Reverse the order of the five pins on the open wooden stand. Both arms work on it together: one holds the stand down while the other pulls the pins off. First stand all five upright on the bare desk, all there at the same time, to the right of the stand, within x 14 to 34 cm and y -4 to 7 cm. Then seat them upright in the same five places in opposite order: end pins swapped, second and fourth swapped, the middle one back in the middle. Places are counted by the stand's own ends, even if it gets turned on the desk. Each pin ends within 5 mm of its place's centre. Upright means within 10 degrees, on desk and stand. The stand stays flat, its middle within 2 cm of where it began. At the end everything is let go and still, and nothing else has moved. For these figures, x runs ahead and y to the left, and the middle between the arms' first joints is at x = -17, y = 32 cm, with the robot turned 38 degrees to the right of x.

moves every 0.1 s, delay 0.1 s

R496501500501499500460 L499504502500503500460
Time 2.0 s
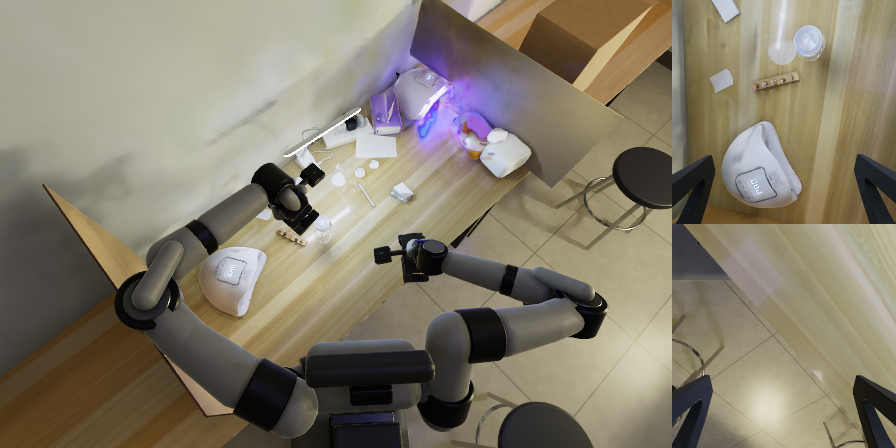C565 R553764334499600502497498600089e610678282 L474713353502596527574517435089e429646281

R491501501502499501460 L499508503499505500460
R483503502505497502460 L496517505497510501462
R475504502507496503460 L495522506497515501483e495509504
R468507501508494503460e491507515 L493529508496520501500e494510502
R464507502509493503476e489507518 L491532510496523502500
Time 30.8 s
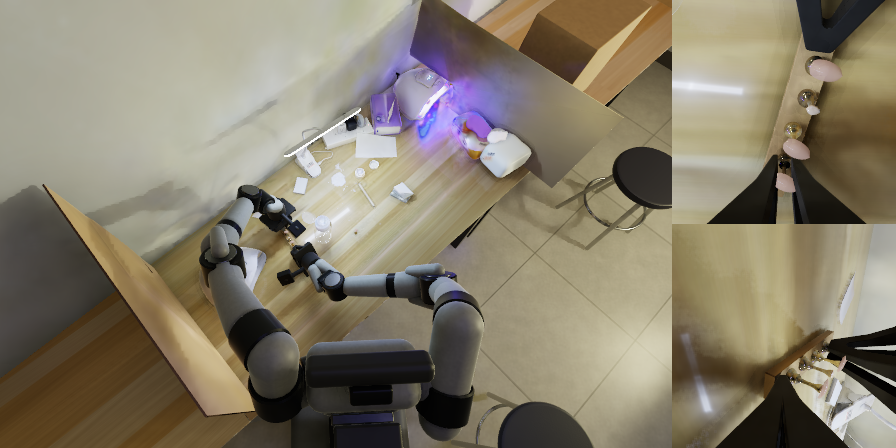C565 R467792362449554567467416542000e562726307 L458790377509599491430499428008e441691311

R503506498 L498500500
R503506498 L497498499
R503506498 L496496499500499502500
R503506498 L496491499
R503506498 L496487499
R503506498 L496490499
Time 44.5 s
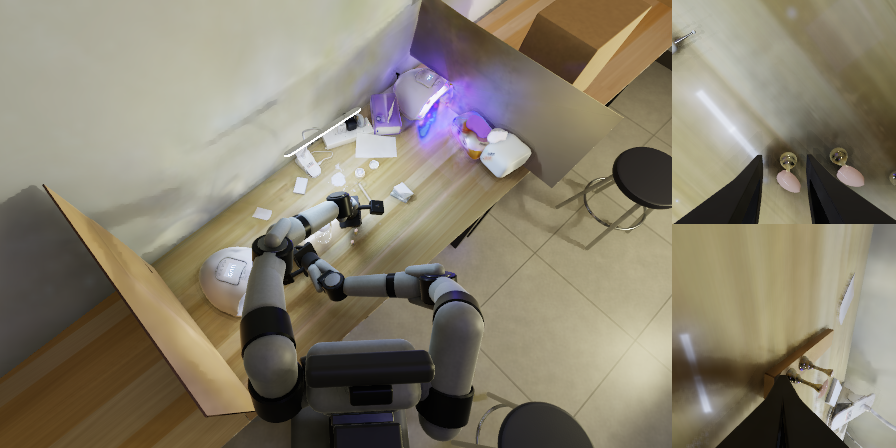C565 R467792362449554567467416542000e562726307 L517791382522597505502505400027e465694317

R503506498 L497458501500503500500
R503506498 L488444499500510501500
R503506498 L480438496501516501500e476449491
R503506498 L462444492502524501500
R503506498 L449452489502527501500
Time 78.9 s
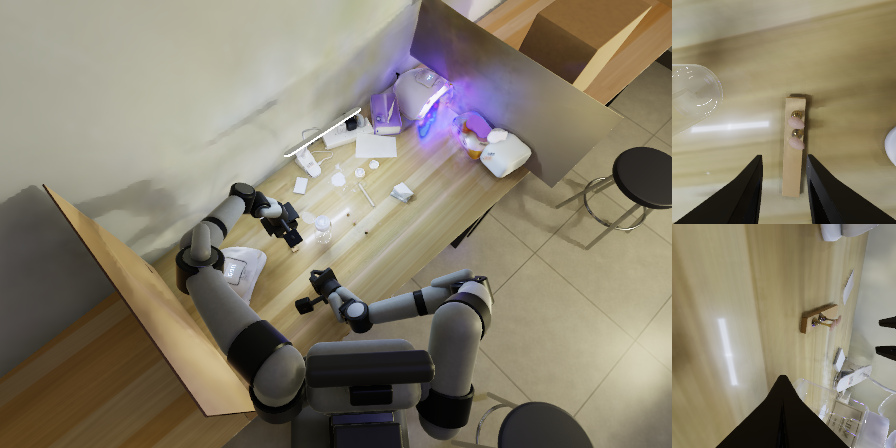C565 R483784338450555566467417544000e580721302 L466771365521597490419511442028e435675304

L544456506497461501500
L557472510497455501500
L565491512496455501500
L572501513496459500500
L570514516497472499500
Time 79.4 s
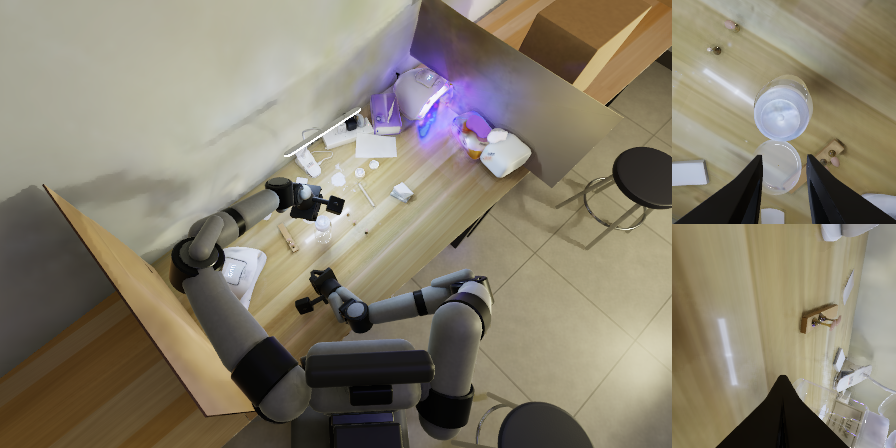C565 R483784338450555566467417544000e580721302 L489755372522598502480507402028e441663302

L569523518498483499500
L552545512497492499500
L541558507497498499500
L523557502
L512549499
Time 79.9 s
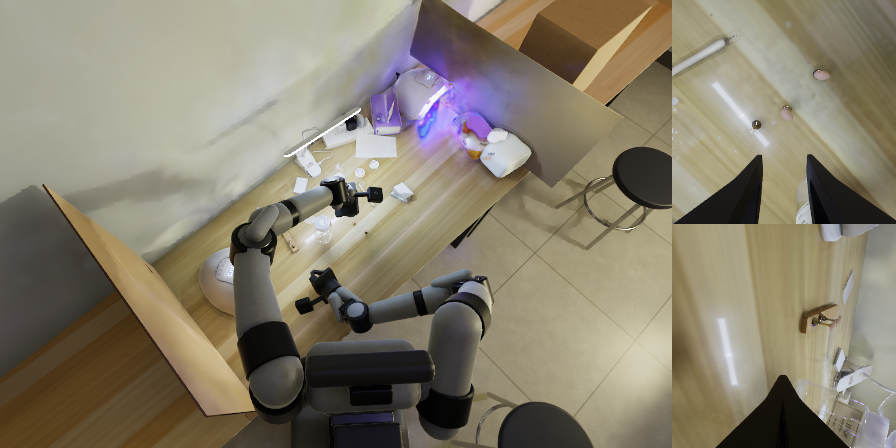C565 R483784338450555566467417544000e580721302 L514772381522597506503505400028e460678316

L505533498
L503521499
L502510499
L501503500
hold
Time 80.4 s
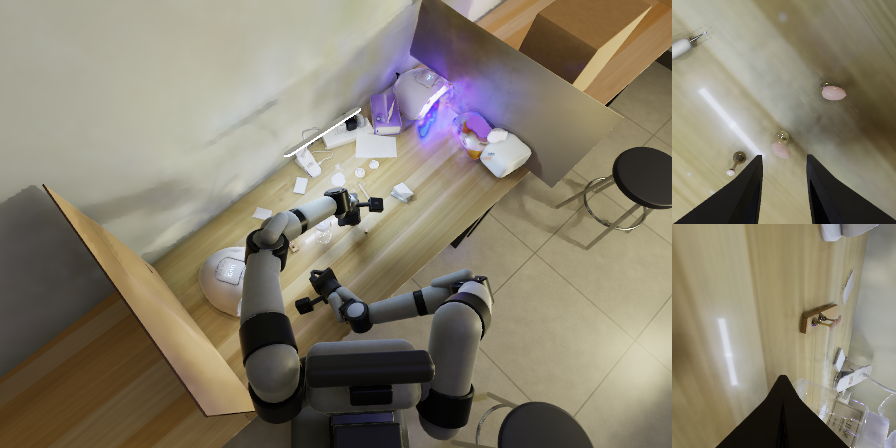C565 R483784338450555566467417544000e580721302 L516785381522597505502504400028e464688317

hold
L502505501
L503511503
L502516501
L503517499
L503512499
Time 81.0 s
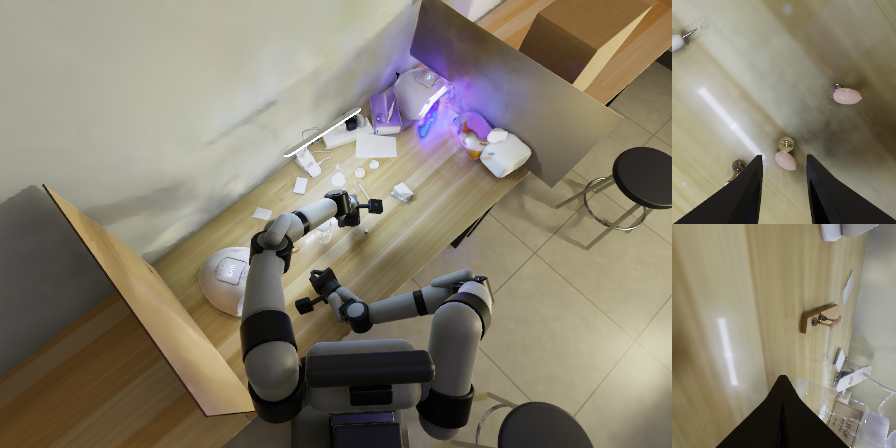C565 R483784338450555566467417544000e580721302 L516790382522597505502505400028e466691317

L503507500
L502502501501500500479
L502500501501500500479
L501500500500500500489
hold
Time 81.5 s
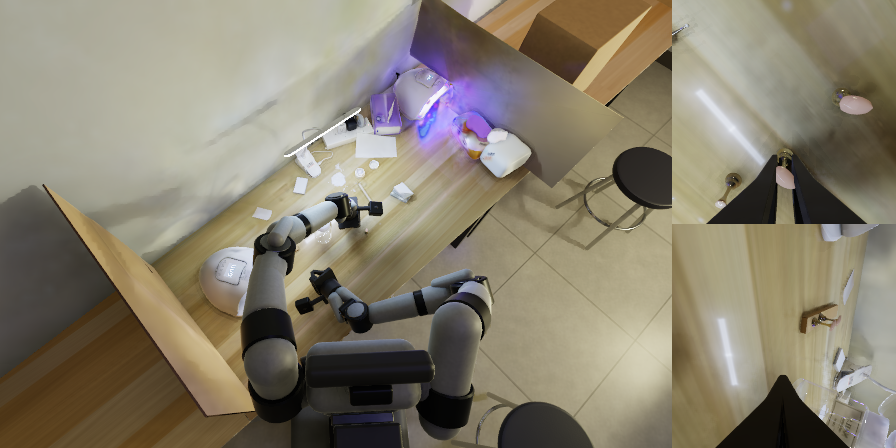C565 R483784338450555566467417544000e580721302 L516792382522597506502505400009e467693317

hold
hold
L500494500
L500488500
L499470500
L496456501
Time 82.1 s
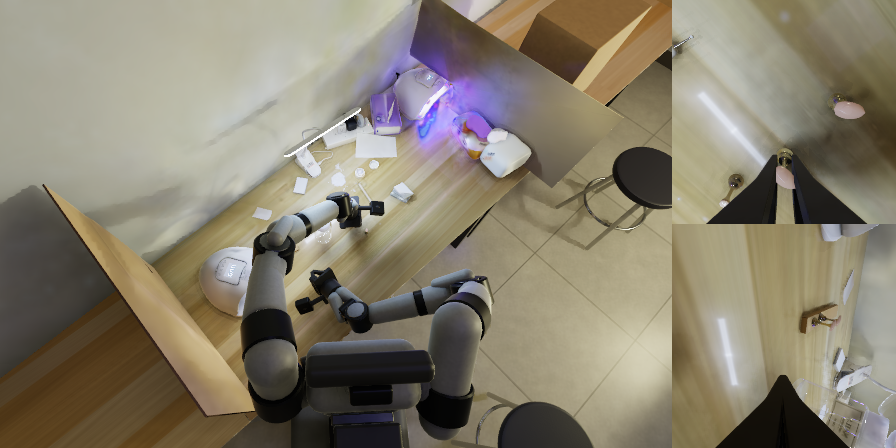C565 R483784338450555566467417544000e580721302 L517789381522597506501506400009e466690317

L487442498500504500500
L479437493500508501500
L461442489500513501500
L449451486500516501500
L435464486500518501500
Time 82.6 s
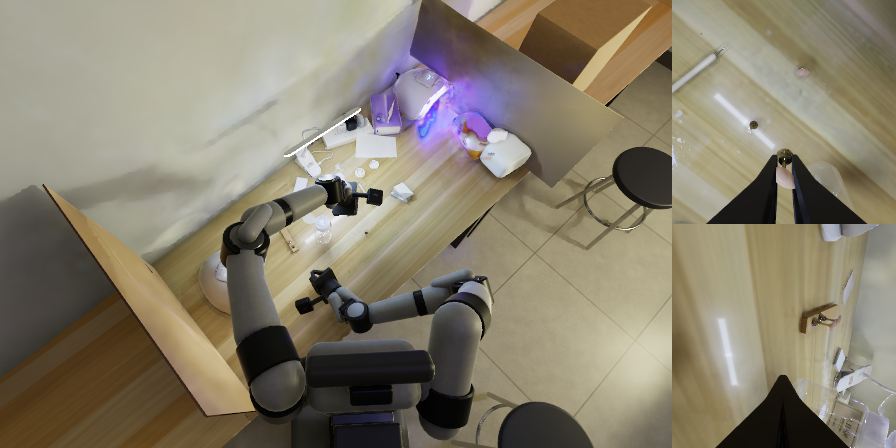C565 R483784338450555566467417544000e580721302 L511762377525597502486506401009e454672312

L429472488500520501500
L426484491500520501500
L425494493500519502500
L430514496499515501500
L434532498499511501500
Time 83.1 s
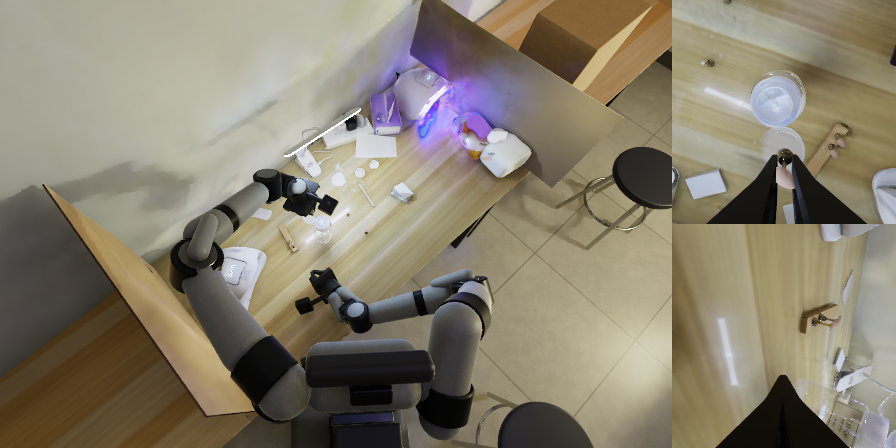C565 R483784338450555566467417544000e580721302 L480752372523597495451507413009e438663301

L452552498498506501500
L469562499498503500500
L490555500
L502547498
L504531498
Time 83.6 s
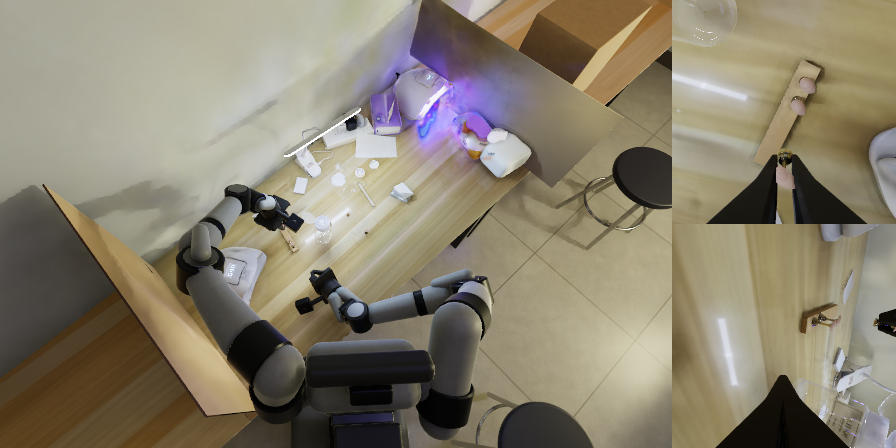C565 R483784338450555566467417544000e580721302 L459778370520597490444503417009e435677304

L505520501
L502508502
L501502502
hold
hold
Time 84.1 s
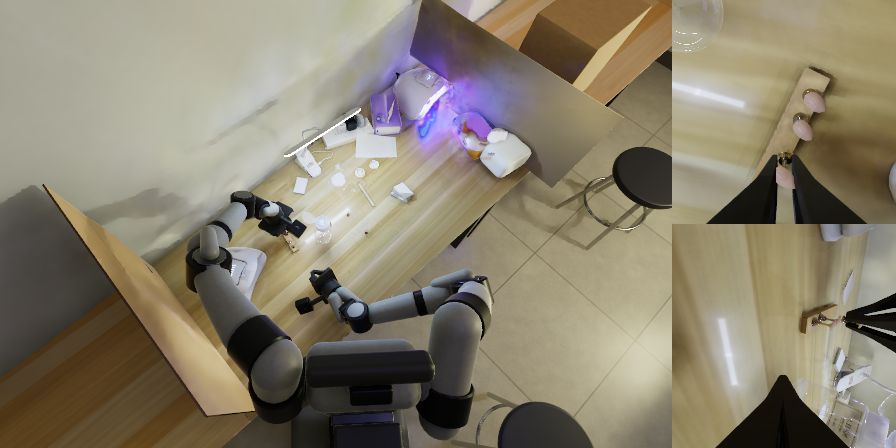C565 R483784338450555566467417544000e580721302 L460785370521597490444504418009e437683307

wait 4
L500503500
L499507499
L499510499
L500511499
L501509500
L502508499
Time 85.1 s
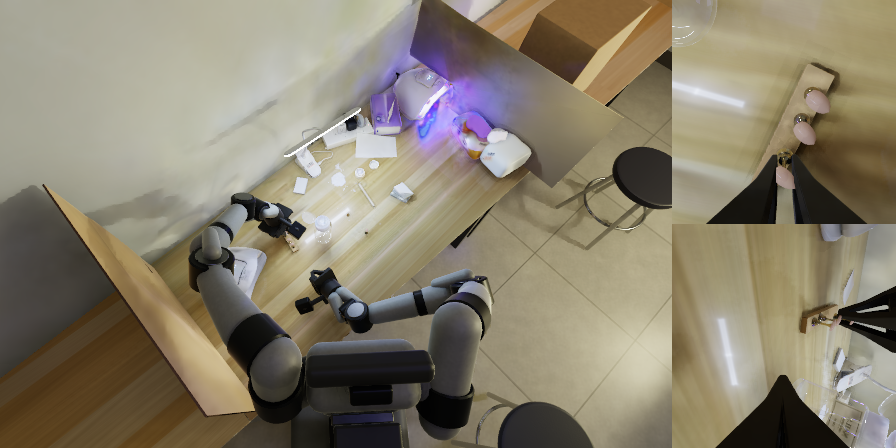C565 R483784338450555566467417544000e580721302 L460788371521597490444504418009e437685307

L501506499
L500504500
L500502500500500500520
L500501500500500500520
L501500500500500500514
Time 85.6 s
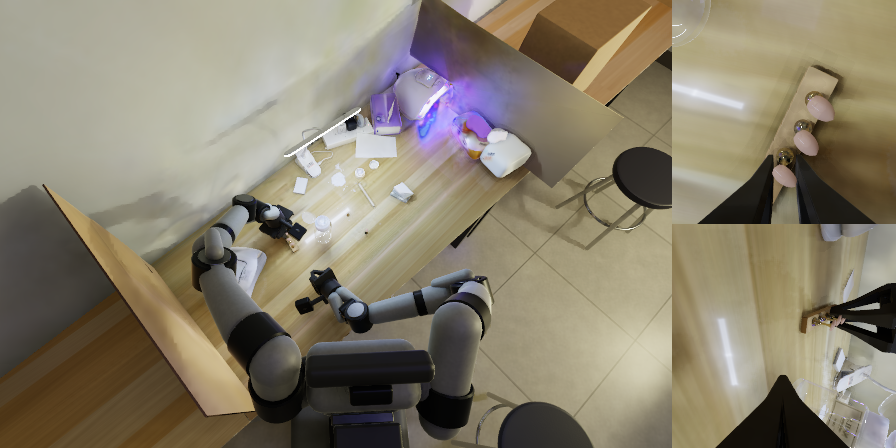C565 R483784338450555566467417544000e580721302 L460790371521597490444504418020e438687308

L500500500
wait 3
L498498498
L497496497499499501500
L496485498
L496474501
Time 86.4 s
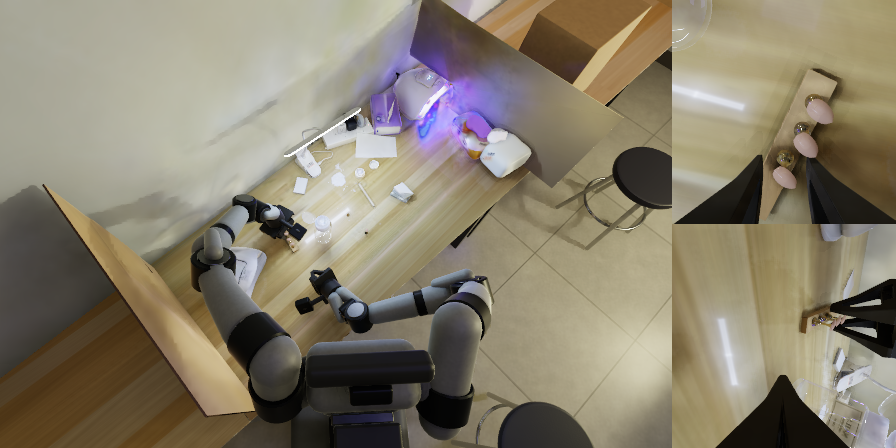C565 R483784338450555566467417544000e580721302 L461789370522597490443505418027e437685307

L496455501500495502500
L496441501501491503500
L507434504502482505500
L516433508503474507500
L540453510502471507500
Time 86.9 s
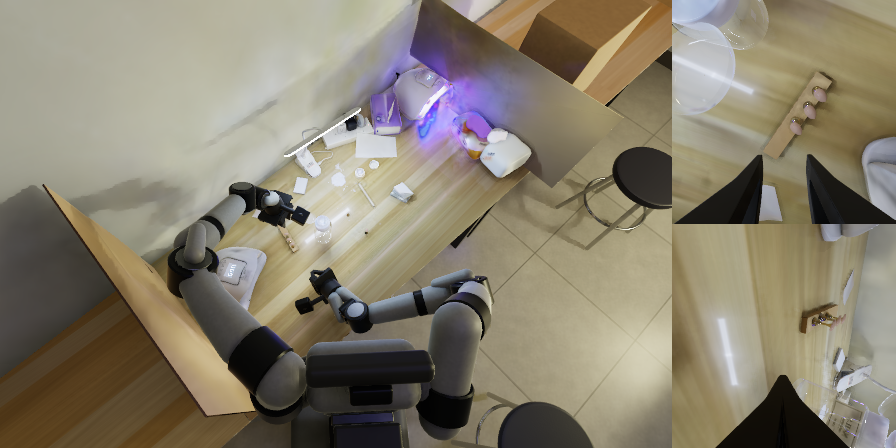C565 R483784338450555566467417544000e580721302 L464765372519598497460504408027e435670302

L556470515502470507500
L569492517501476505500
L575502518501483503500
L571516521501492501500
L563530518
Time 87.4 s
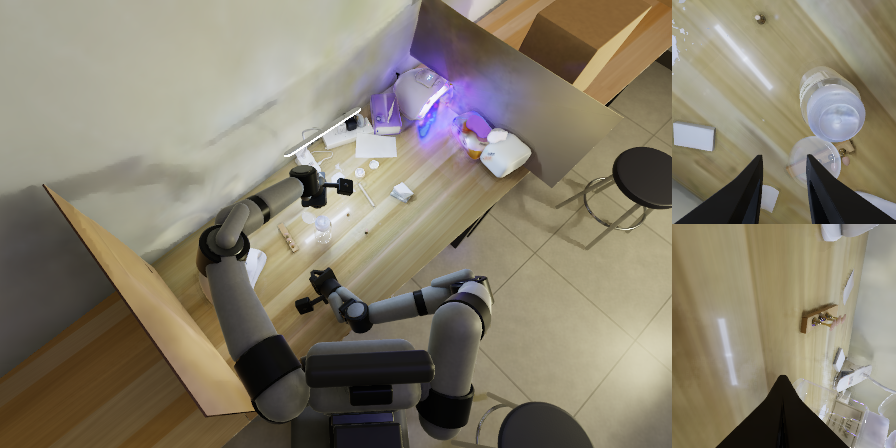C565 R483784338450555566467417544000e580721302 L491755383509599507500507400027e451665309

L551547514
L543556510
L527555503
L516549497
L507534497
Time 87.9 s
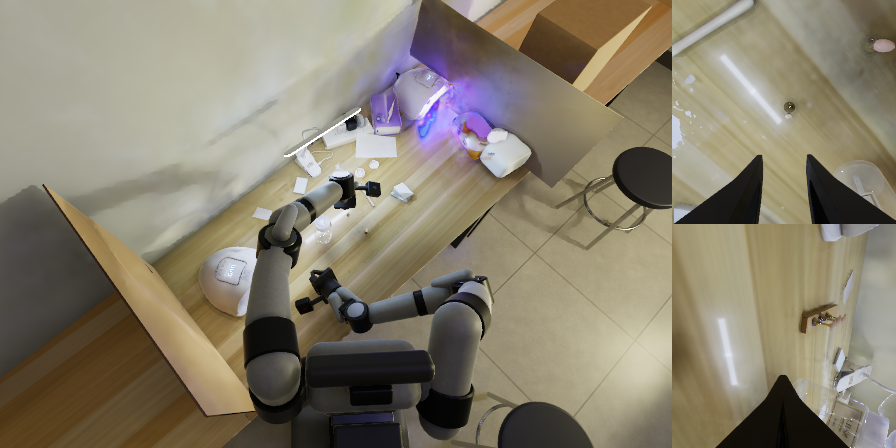C565 R483784338450555566467417544000e580721302 L510777390508600506502506400027e471683318

L502522499
L501509500
L502503501
L501500501
hold
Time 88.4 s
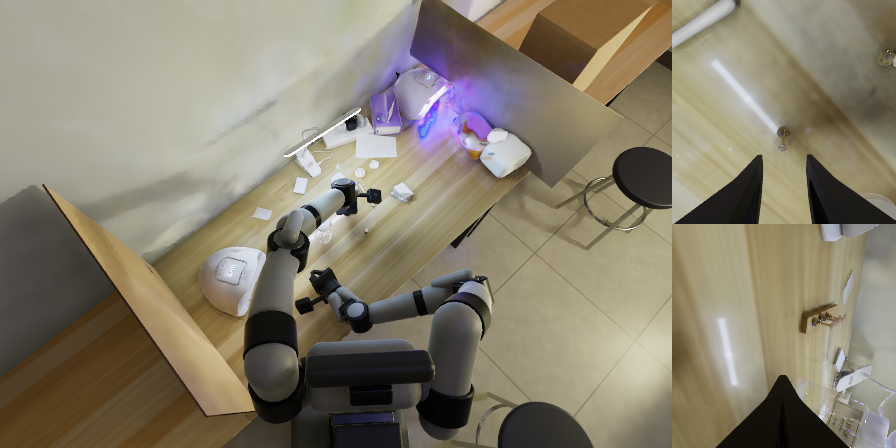C565 R483784338450555566467417544000e580721302 L511785390508600506501505400027e475689318

hold
hold
L501505501
L503511502
L503516500
L504518497
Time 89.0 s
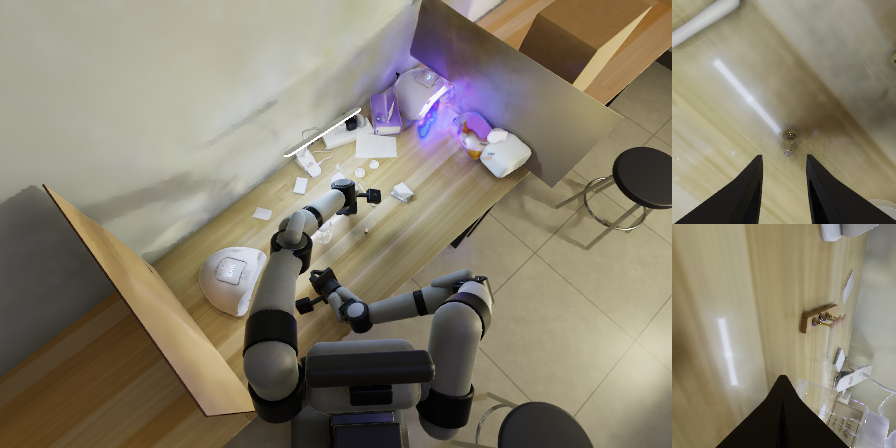C565 R483784338450555566467417544000e580721302 L511787391508599506502506400027e477691318

L503514498
L502508499
L502503500500500500479
L502500501500500500479
L501500500500500500490
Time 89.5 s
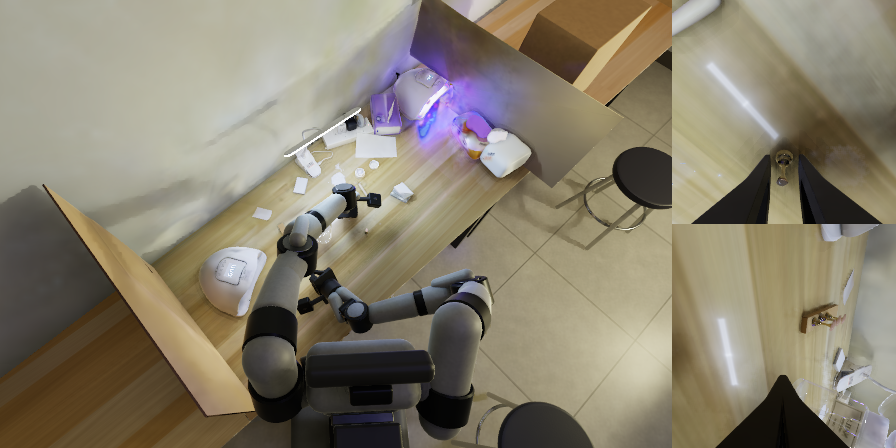C565 R483784338450555566467417544000e580721302 L512792390508600506502505400013e479694318

hold
hold
hold
L500495500
L500489500
L499472500
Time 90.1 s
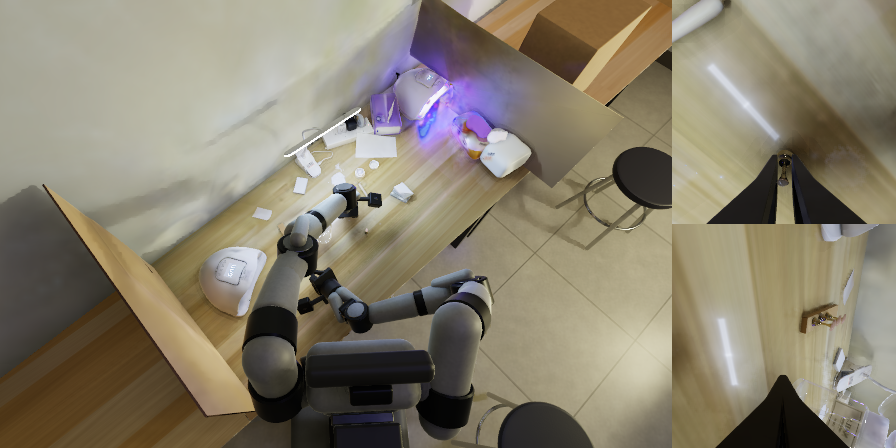C565 R483784338450555566467417544000e580721302 L513791390509599506501505400009e479693318

L495458501
L484445500500500501500
L474439497500502501500
L455445492500509502500
L443452490499514502500
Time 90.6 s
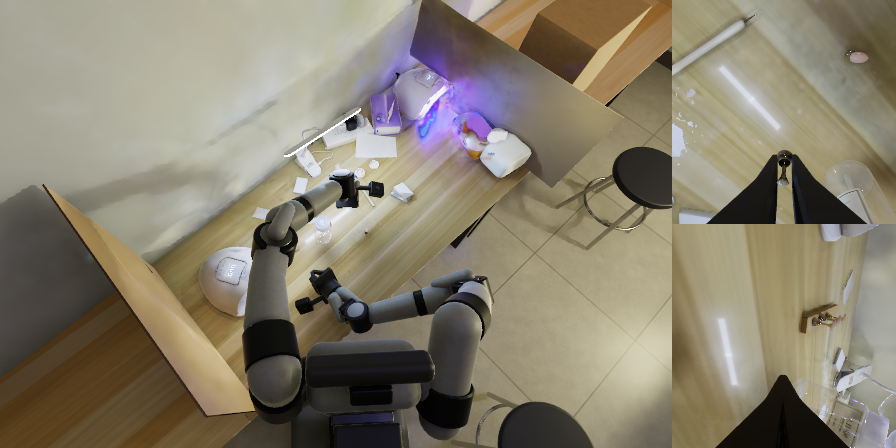C565 R483784338450555566467417544000e580721302 L510769388510599505495506400009e467678316

L434464487498521502500
L432471486498525502500
L428482486499528502500
L427489487499528502500
L431510488498524503500
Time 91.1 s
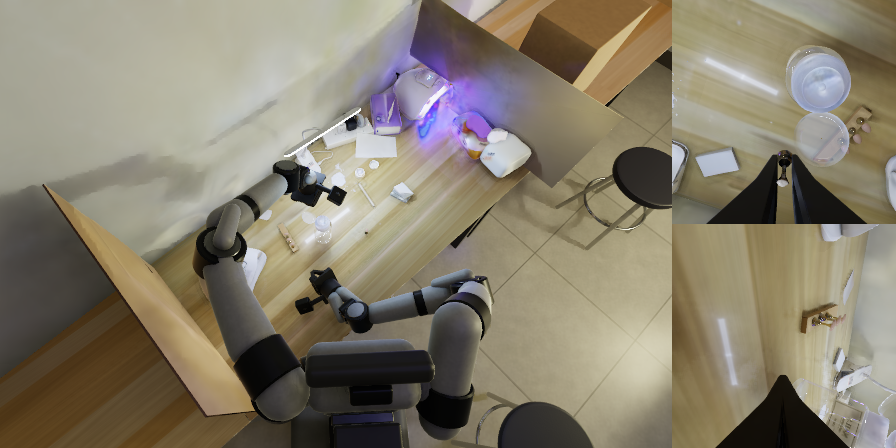C565 R483784338450555566467417544000e580721302 L482754380510599499453504412009e446665307

L435528490498520503500
L454550491498512501500
L473561494498506500500
L490556496498503500500
L503547497
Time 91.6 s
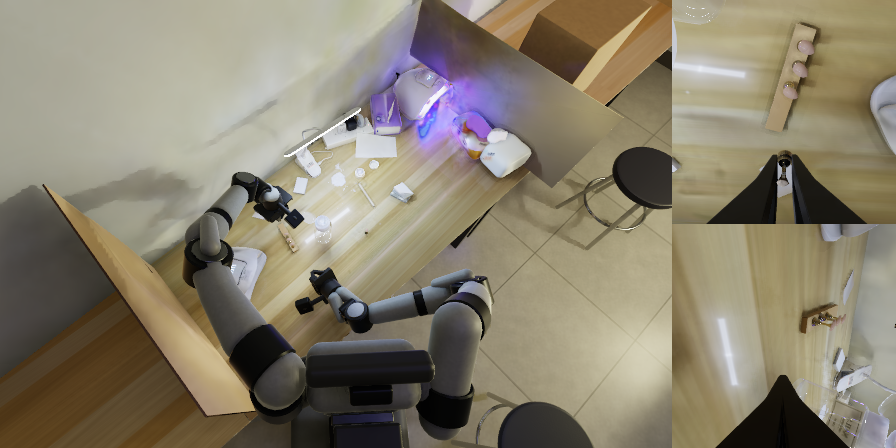C565 R483784338450555566467417544000e580721302 L456773375505600493433498426009e440673306

L506530500
L505520501
L501509501
L501502502
L502499502
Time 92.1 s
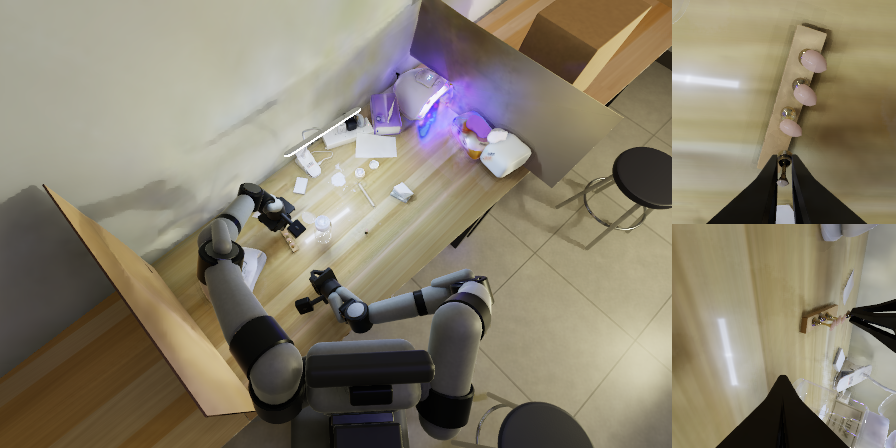C565 R483784338450555566467417544000e580721302 L457785375505600492432498427009e442682310

L501499502
L501499501
hold
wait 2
L500504500
L501507500
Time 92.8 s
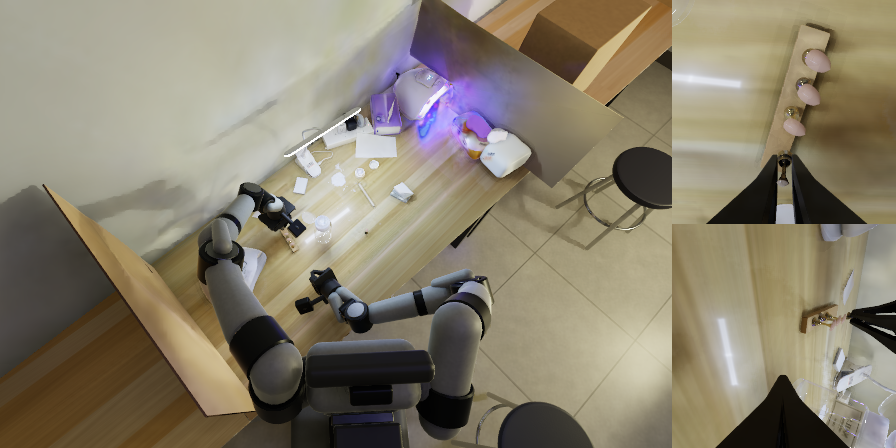C565 R483784338450555566467417544000e580721302 L457784375506600493432499427009e442683310

L502510499
L502511499
L501510500
L501508500
L502506499
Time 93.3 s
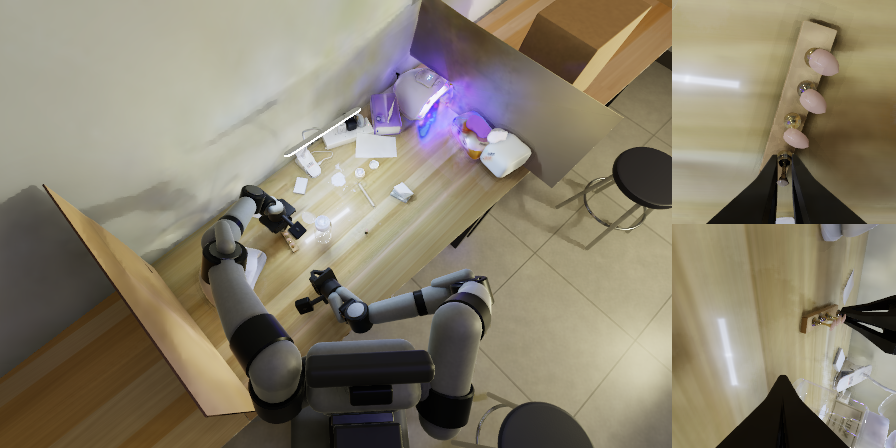C565 R483784338450555566467417544000e580721302 L457788375505600493432498427009e443685311

L502505499
L501503500500500500520
L501502500500500500520
L501500500500500499514
hold
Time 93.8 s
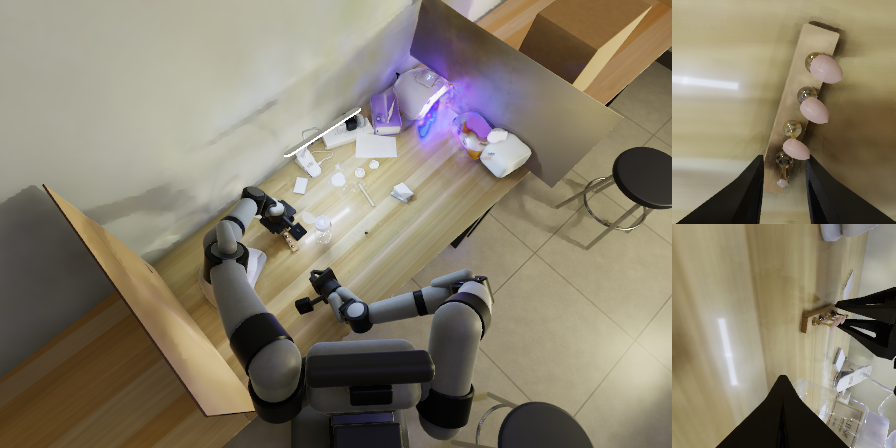C565 R483784338450555566467417544000e580721302 L458790375505600493431498427027e444686311

hold
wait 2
L499498499
L497495499500499501500
L496485499
L498474501
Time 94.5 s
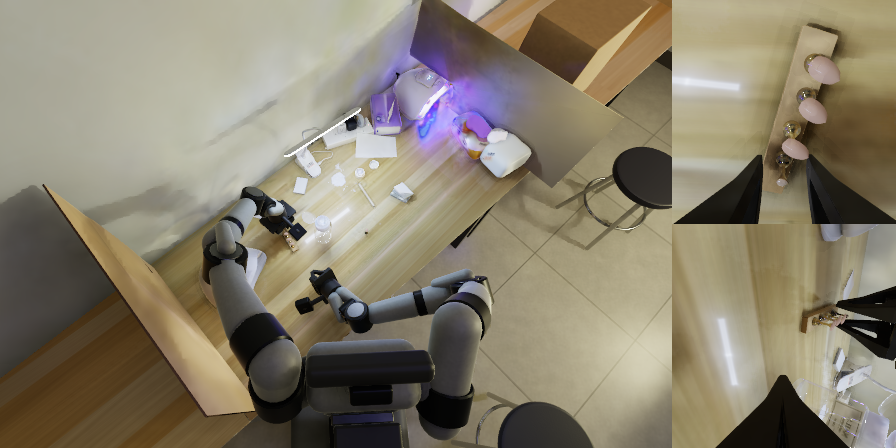C565 R483784338450555566467417544000e580721302 L458789375506600493431499427027e443685310

L496455501
L494441500
L505434501501494502500
L517435501502489503500
L542455497503476503500
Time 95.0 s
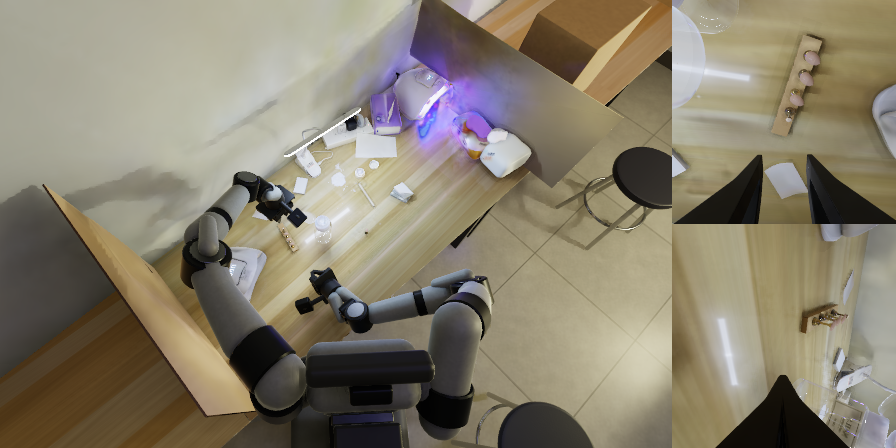C565 R483784338450555566467417544000e580721302 L460765376506600495436500423027e440670305

L558472496505465504500
L567490493504462504500
L572499493505463504500
L573507492503473503500
L576510492502484501500
